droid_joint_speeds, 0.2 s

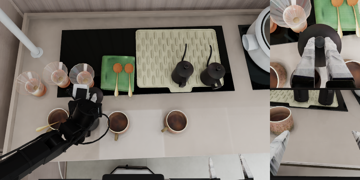R joints 0 2 -2 2 4 -3, 130 -322 136, 98 7 -17, 7 -100 4, 101. L joints -42 92 -58 4 30 -23, 345 144 167, 77 -7 -63, -9 -100 1, 16. Camera 154 -1 853, 30 -1 -95, 0 -100 1

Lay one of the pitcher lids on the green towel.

[0.00, 0.00, 0.00, 0.00, 0.00, 0.00, 0.00, 0.04, 0.48, -0.68, 0.26, 0.16, -0.19, 1.00]
